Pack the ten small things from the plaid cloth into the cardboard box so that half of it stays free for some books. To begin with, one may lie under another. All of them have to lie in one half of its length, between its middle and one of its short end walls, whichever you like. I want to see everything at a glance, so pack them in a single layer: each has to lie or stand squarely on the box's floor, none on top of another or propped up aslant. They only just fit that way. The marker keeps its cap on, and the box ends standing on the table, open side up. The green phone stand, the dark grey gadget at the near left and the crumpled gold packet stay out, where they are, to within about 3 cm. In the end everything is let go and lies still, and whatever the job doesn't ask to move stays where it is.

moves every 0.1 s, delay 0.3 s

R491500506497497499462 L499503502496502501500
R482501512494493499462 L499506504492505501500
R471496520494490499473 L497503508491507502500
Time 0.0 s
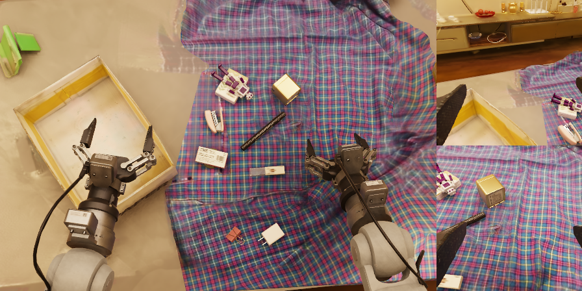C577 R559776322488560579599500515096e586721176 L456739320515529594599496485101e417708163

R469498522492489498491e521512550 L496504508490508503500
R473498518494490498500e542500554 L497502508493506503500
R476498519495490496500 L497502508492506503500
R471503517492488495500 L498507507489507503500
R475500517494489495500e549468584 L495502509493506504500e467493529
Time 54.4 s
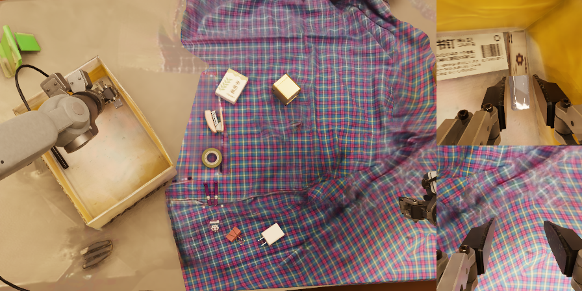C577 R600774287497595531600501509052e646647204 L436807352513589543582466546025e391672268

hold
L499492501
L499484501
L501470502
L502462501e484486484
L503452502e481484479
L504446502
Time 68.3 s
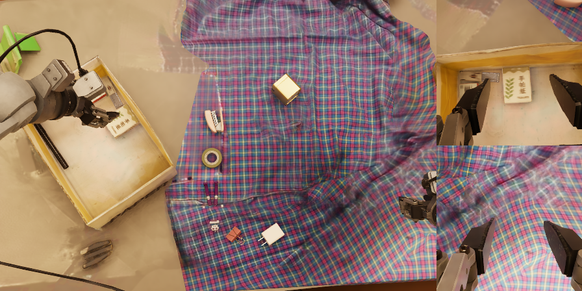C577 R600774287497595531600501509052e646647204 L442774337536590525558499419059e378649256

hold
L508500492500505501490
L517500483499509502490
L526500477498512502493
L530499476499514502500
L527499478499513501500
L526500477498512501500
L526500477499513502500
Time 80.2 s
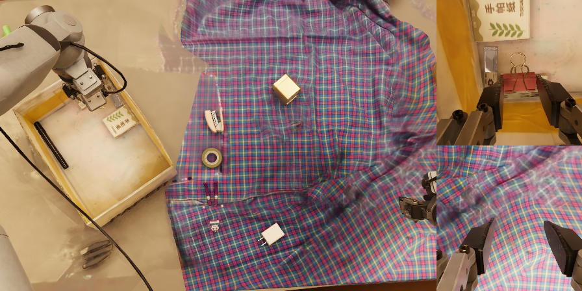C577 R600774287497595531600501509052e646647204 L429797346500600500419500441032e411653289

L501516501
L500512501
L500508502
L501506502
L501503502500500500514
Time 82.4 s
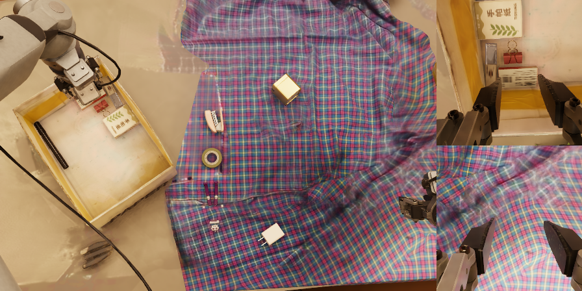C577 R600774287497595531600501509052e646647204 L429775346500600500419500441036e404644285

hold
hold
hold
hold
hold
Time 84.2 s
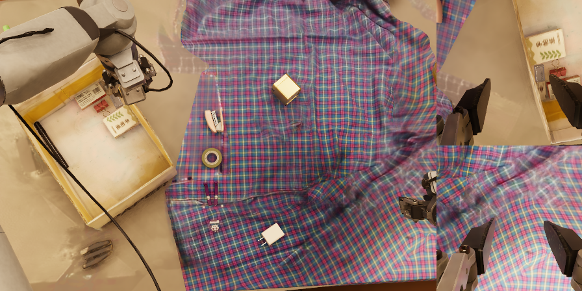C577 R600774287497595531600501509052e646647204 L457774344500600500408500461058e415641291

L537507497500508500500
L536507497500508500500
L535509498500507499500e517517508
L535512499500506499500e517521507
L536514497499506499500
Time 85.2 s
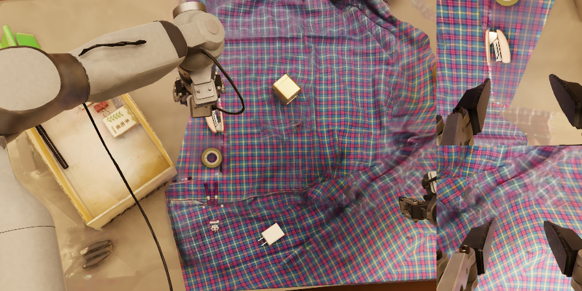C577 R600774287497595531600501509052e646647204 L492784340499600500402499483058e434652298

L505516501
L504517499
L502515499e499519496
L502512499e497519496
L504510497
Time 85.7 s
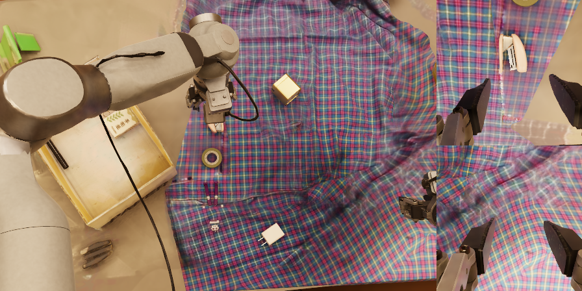C577 R600774287497595531600501509052e646647204 L496792340500600500402499482058e438662298

L503508499
L503508500
L503509499
L502508499e497514496
L501505499e496512496
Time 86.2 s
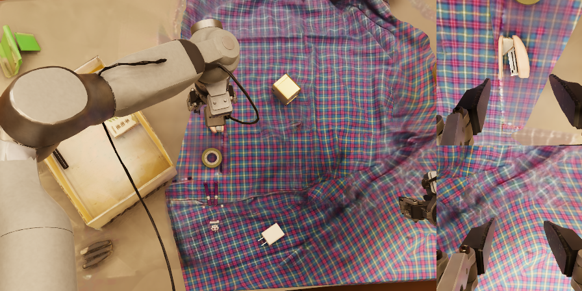C577 R600774287497595531600501509052e646647204 L496796340499600500402499482058e438668297

L503502498
hold
hold
hold
hold
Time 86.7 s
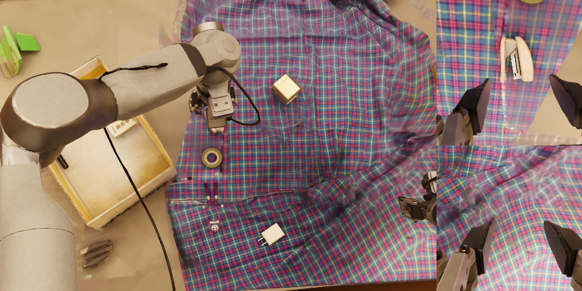C577 R600774287497595531600501509052e646647204 L496798340499600500402499482058e438672296

L502509497
L502518495500499500500
L501522495
L500521497e503520494
L499515499e500518494
L502511498
L501505500500499499460
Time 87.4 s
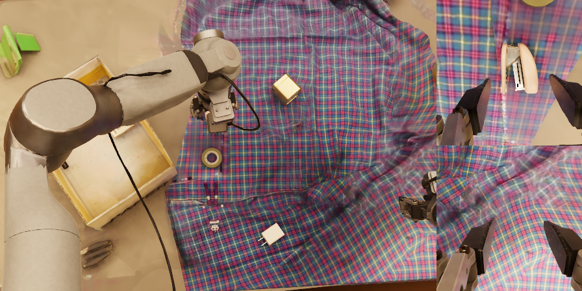C577 R600774287497595531600501509052e646647204 L497806338499600500402499482058e440676295

L501501500500500499460
L500500500500500500469
L500500500500500500486
L501500500500500500487
L501500500500500500487
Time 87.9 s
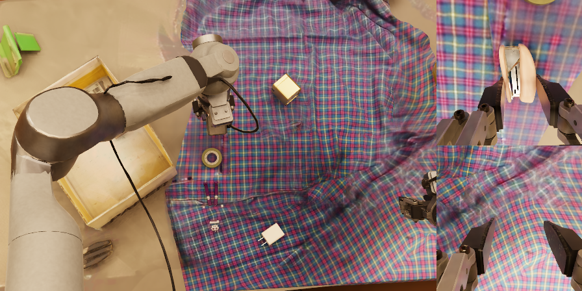C577 R600774287497595531600501509052e646647204 L497808338500600499402500481030e440679294

L500492500
L500484500
L501467502
L502455502
L503469503e486490499
L503488502e493501498
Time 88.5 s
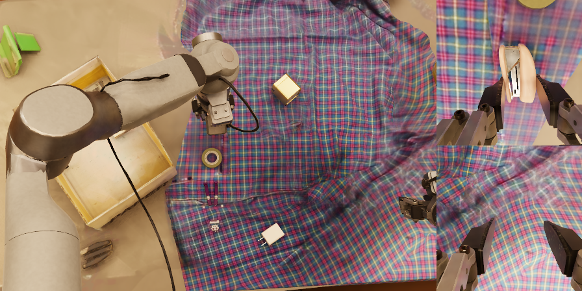C577 R600774287497595531600501509052e646647204 L496802337500600499402499481030e438677294

L502500497
L501501498
hold
hold
hold
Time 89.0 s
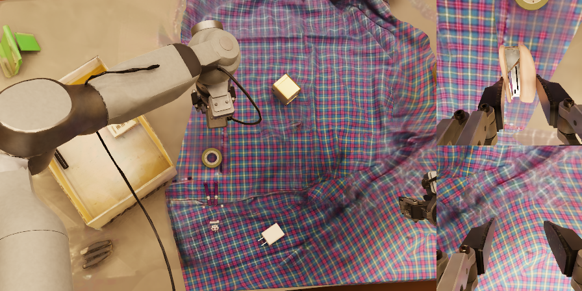C577 R600774287497595531600501509052e646647204 L497794338500600500402500481030e433673294

hold
L498490499500495500490
L497479499500490500490
L490469499501486500490
L484465497501483500490
L475469493501481500490
L472473491501481499490
L469480489500483499490
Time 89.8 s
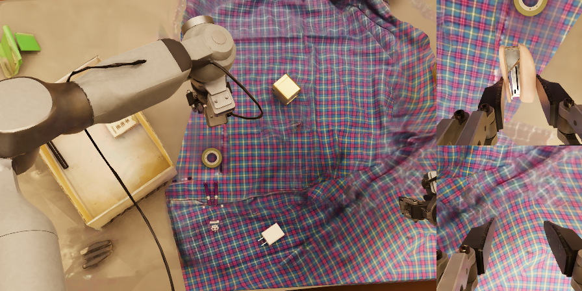C577 R600774287497595531600501509052e646647204 L492784337499600499408499462030e425669293

L470484489500484500490
L480489492500488500490
L479491492500488499490
L472491491500485499490
L476493494500488500490
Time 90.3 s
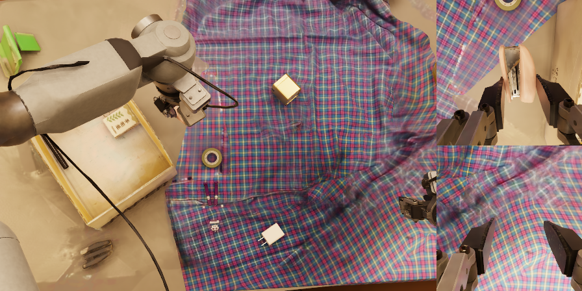C577 R600774287497595531600501509052e646647204 L477775333500600500423499436030e409664286

L479494494501489500490
L473494491501485500490
L475496493500488500490
L478496492500489499490
L473496490500485499490
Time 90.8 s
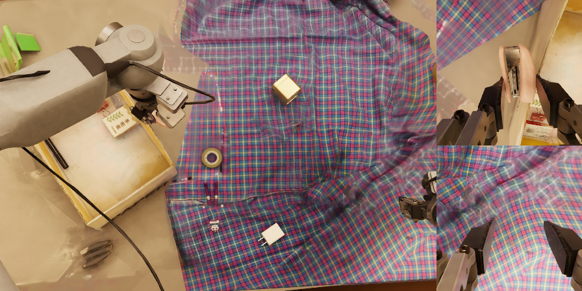C577 R600774287497595531600501509052e646647204 L463772329500600500442500418030e398662278

L475498492500488500490
L477499492500488500490
L473499490500485500490
L475500491500488500490
L477500491500488500490
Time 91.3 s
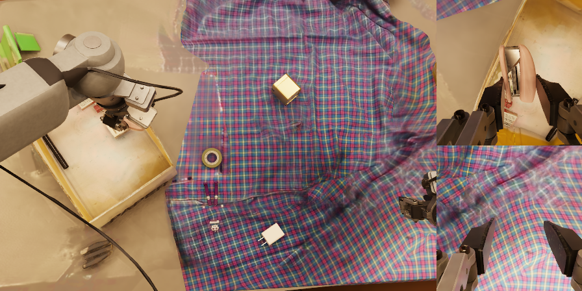C577 R600774287497595531600501509052e646647204 L449771325500600500464500407030e387661268

L472499490500485500490
L475500492500488500490
L476503492500488500490
L472505490500485499490
L475504491500488500490
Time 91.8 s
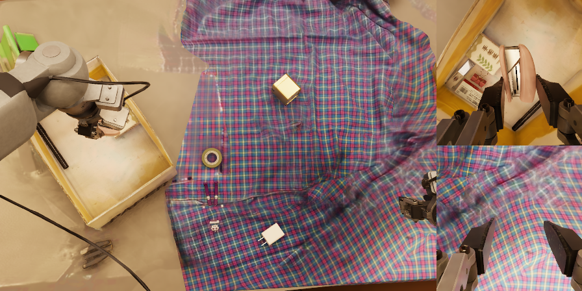C577 R600774287497595531600501509052e646647204 L436771322500600500484500401030e381660259

L477508492500487500490
L475513492500484500490
L476513492499488501490
L481518494500488500490
L482525496501484500490
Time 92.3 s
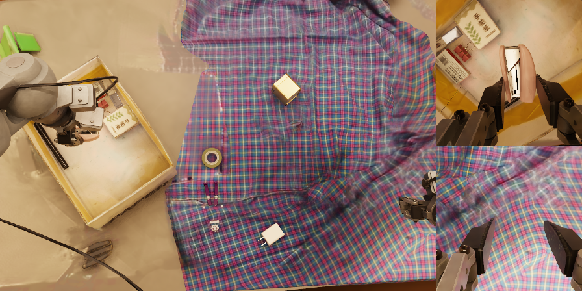C577 R600774287497595531600501509052e646647204 L424774318500600500509500400030e377661251

L483522493499487501490
L491525495499488500490
L495531500500484500490
L496527496499488500490
L498527498499491500490
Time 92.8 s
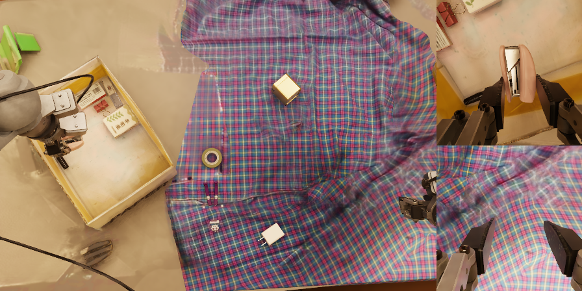C577 R600774287497595531600501509052e646647204 L416786317501600501534501406030e376665248

L498531501500489501490
L498532497499494501490e508506515
L494527497
L496520501
L498515499
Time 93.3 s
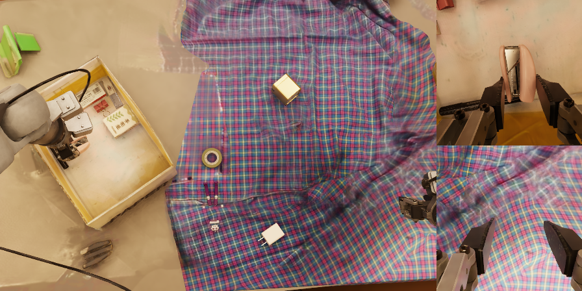C577 R600774287497595531600501509052e646647204 L417800316501600500548499412030e379670251

L499509500
L499507500
L500504500500499500517e502496506
L500502500500499500517e501495506
L498500501500501501512
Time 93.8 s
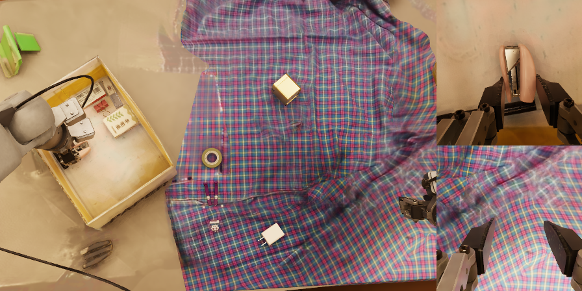C577 R600774287497595531600501509052e646647204 L416806316500600500548500412030e381673254

hold
hold
hold
hold
L500492501
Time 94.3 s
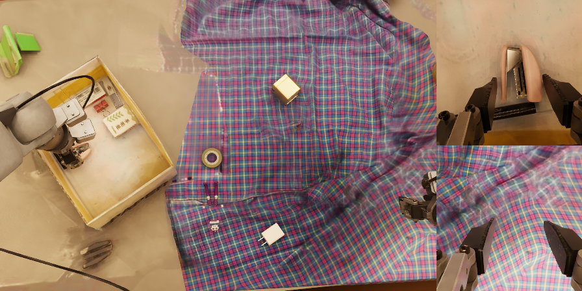C577 R600774287497595531600501509052e646647204 L416807316500600500548500412046e381671255

L500484500
L500472500
L500464500
L501455502
L501449501
L498445501
L497445500
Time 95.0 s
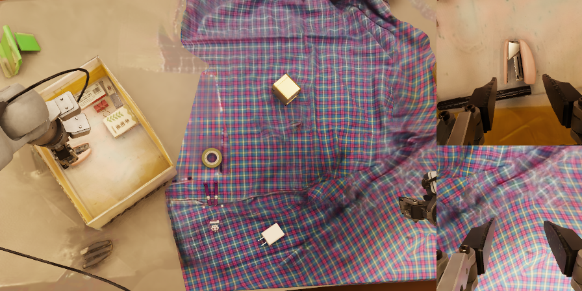C577 R600774287497595531600501509052e646647204 L416790316501600499548499412046e378659253

L498468500
L498490500
L500501496
hold
hold
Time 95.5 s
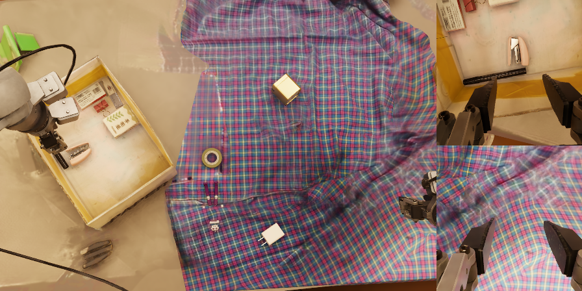C577 R600774287497595531600501509052e646647204 L415774316500600500548500412046e377643254

hold
hold
hold
L514500500501504498519
L528500501502508497519
L537500501503511496513
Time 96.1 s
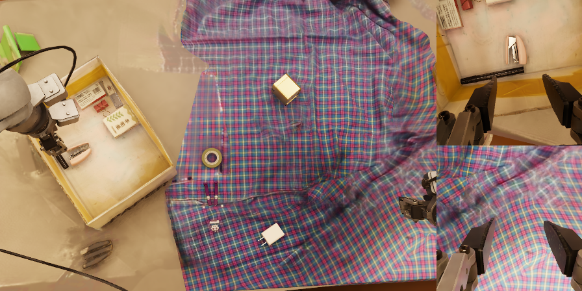C577 R600774287497595531600501509052e646647204 L416774316500600500548500412046e378642255

L539500500502512495500e509492515
L538501499501512495500e511490518
L521500500501508497500
L522500500501507497500
L530500501501510496500
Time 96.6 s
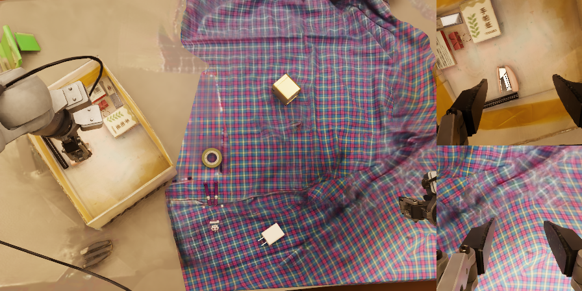C577 R600774287497595531600501509052e646647204 L433774316508600502530500405064e381641260

L539500500501512495500e512495519
L523501499501507497500e510493514
L522501499501507497500
L530501500501510496500
L538500500500512495500
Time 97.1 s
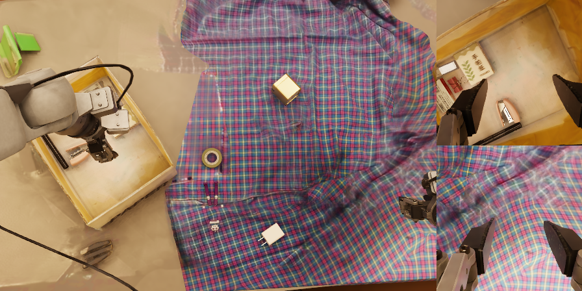C577 R600774287497595531600501509052e646647204 L446773316515599503517500401064e385640266

L524500499500507497500
L522501501500507497500
L530501500500510495500
L537501501500512495500
L522501501500507497500
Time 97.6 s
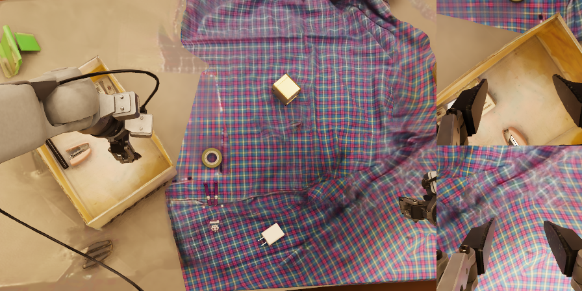C577 R600774287497595531600501509052e646647204 L460773315521598500502500400064e390639272

L523501501500507497500
L530503501500510496500
L538502501500512495500
L522502501499507497500
L521507501499507497500
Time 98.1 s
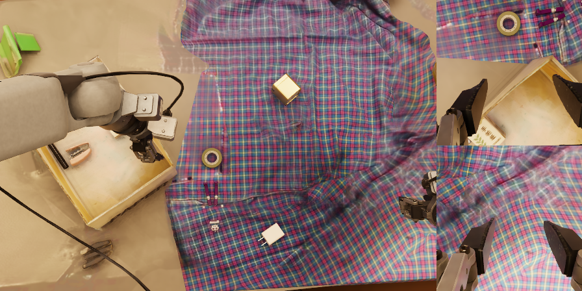C577 R600774287497595531600501509052e646647204 L475774315529596496485500401064e397642279

L528512501499509495500e515518514
L534514500499511495500e520522516
L520509501499507497500
L513517501499507497500
L510529502499510496500
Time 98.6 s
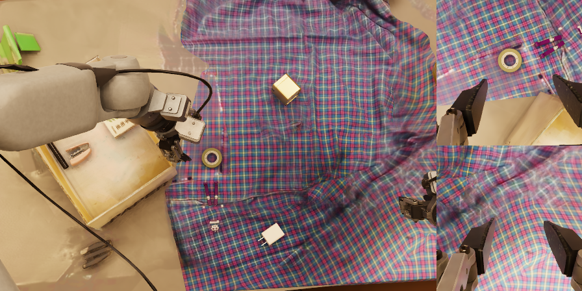C577 R600774287497595531600501509052e646647204 L490777314534593489468500405064e406647286

L511534499498510496500
L504523501498506498500
L499519501
L498520502500502499500
L499520499e504519499
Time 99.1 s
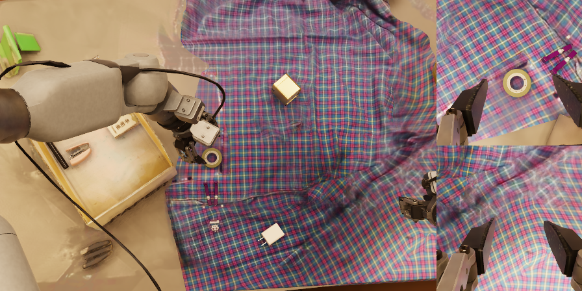C577 R600774287497595531600501509052e646647204 L496788313538590481455500411064e414656290

L498517499
L501512499499501500500
L500510500
L500508501
L499508500500501499500
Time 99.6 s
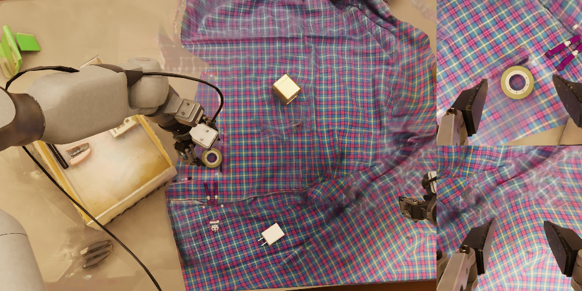C577 R600774287497595531600501509052e646647204 L496795314538590479453500412064e416663291

L500509499
L499510499
L499506499
L499503499
hold
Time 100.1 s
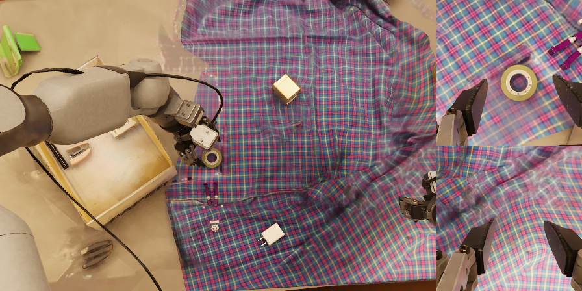C577 R600774287497595531600501509052e646647204 L496799314539590479452500412064e418666291

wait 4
L500508500
L501516500
L500520499
L499519499
L498514500
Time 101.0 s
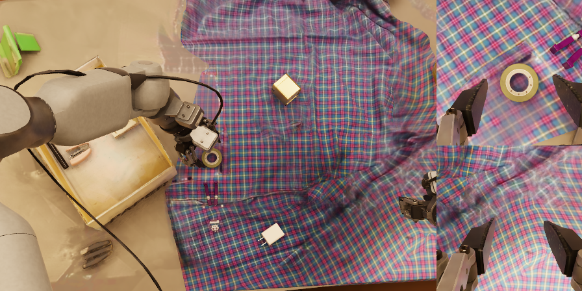C577 R600774287497595531600501509052e646647204 L496803314539590479451500413064e419668291

L499510500
L499505501500500500471
L500502500500500500471
L499500500500500500480
L499500500500500500489
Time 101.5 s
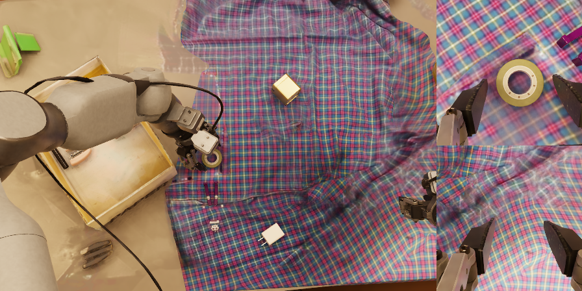C577 R600774287497595531600501509052e646647204 L496809314539590479451500413056e422673291

L500500500500500500489
L500500500500500500489
L499492500
L499484500
L500467501
L501455501
L503468502e486484496
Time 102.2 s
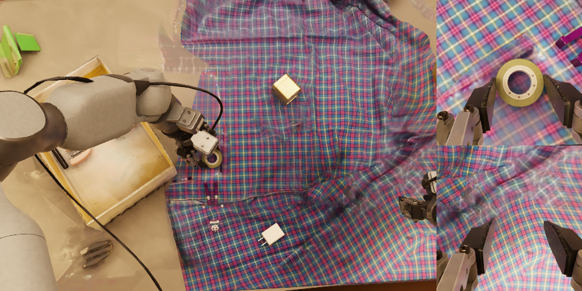C577 R600774287497595531600501509052e646647204 L496807314539590479451500413047e421671291

L503488501e493498497
L502499498
hold
hold
hold
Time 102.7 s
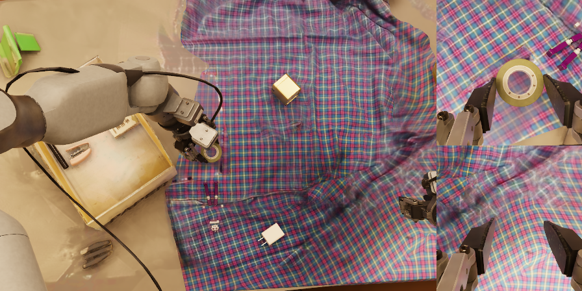C577 R600774287497595531600501509052e646647204 L496795314539590479451500413047e415664290

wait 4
L498488500
L497475500
L487462504500498500490
L479456505500495500490
L466462508501490500490
L460468507501487499490e458484467
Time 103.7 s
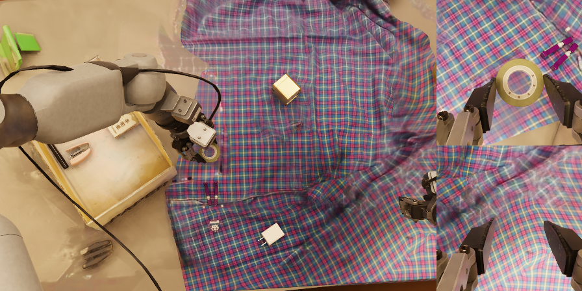C577 R600774287497595531600501509052e646647204 L494787313539590478452499412047e410660287

L460480506500487500490e463492467
L466487505500489500490
L470489505501490500490
L467492506501490500490
L466494506500490499490
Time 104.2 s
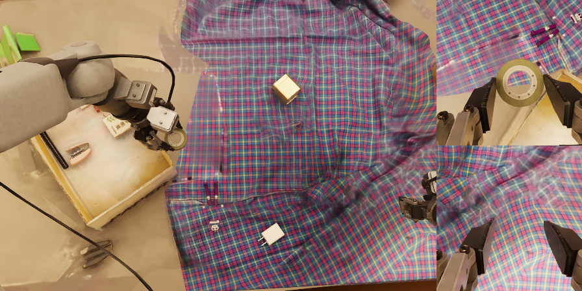C577 R600774287497595531600501509052e646647204 L473773318542590488473500404047e392651274

L466496505500490500490
L464497506500489500490
L464498506500489500490e484504475
L464500506500490500490e486505476
L465500506500490500490
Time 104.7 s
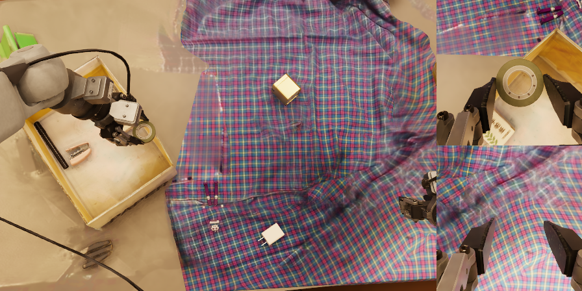C577 R600774287497595531600501509052e646647204 L456770321544590496491500400047e383649264

L466501506500490500490
L470501506501491500490
L479501504501493500490
L484504503500495500490
L485506502500496500490
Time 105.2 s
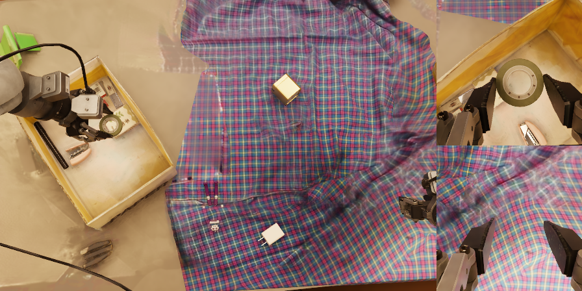C577 R600774287497595531600501509052e646647204 L441770324544590503507500400047e378650256

L485506502500496500490
L488506501500496500490
L491505502
L492505501500498500490
L492504501
